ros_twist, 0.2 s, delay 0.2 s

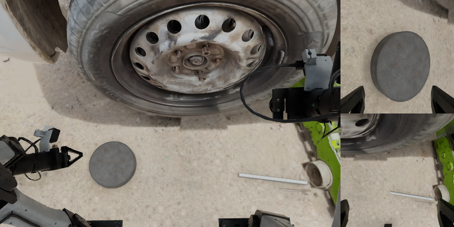R 270 -291 466, 45 0 -89, 1 -100 0, 98. L 246 336 139, 33 -57 -75, -3 -81 59, 71. Camera 20 -16 981, 41 1 -91, -1 -100 -2

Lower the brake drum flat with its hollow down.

right_twist: {linear: {x: 0.000, y: 0.000, z: 0.000}, angular: {x: 0.00, y: 0.00, z: 0.00}}
right_gripper: {position: 0.098}
left_twist: {linear: {x: 0.001, y: -0.003, z: -0.001}, angular: {x: 0.00, y: 0.00, z: 0.00}}
left_gripper: {position: 0.070}
